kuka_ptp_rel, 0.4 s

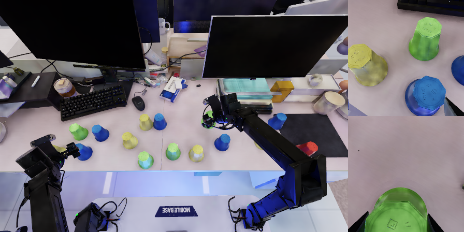R joints 15 96 72 -29 -7 -11, 417 -170 118, 51 27 -82, 47 -88 0, 54. L joints 42 52 35 -22 9 8, 241 477 139, 65 37 -66, 48 -88 -1, 87. Camera -1 8 805, 53 0 -85, -1 -100 0

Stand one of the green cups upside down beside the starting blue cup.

R: PTP_REL {A1 9.90, A2 9.13, A3 8.62, A4 -0.66, A5 -2.75, A6 -4.59}
R: GRIP(39.4)
L: PTP_REL {A1 2.98, A2 17.47, A3 12.66, A4 -5.14, A5 -6.16, A6 -5.83}
